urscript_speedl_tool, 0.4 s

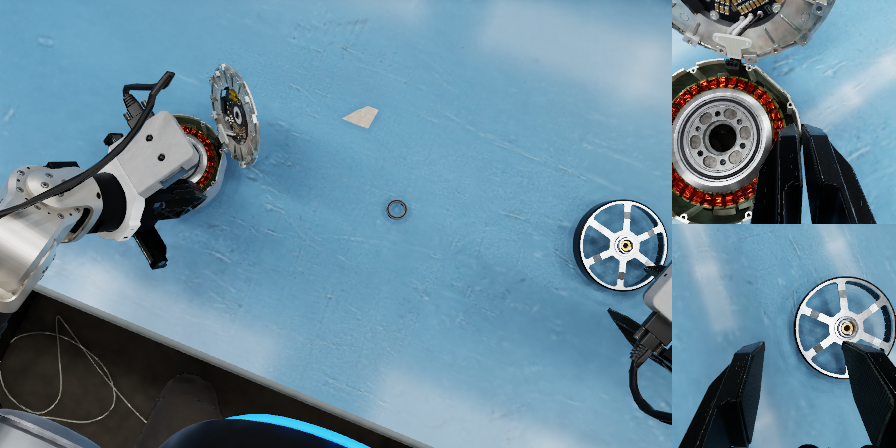R 261 624 131, -40 71 58, 66 -22 72, 45. L -133 651 232, 55 77 33, 55 -3 -84, 3. Camera 697, 0 95 30, 100 0 0

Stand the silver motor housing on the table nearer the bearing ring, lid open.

speedl(in_tool([0.000, 0.000, 0.000, 0.00, 0.00, 0.00]), a=5) # right
rq_move(114) # right
speedl(in_tool([-0.008, -0.002, 0.011, 0.00, 0.00, -0.01]), a=5) # left
rq_move(255) # left
